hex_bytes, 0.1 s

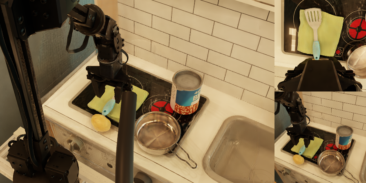R -57 529 499, 0 100 0, 92 0 -38, 32. Camera 601, 0 73 69, 100 0 0

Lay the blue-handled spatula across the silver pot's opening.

7FD7F882A8008008005E5
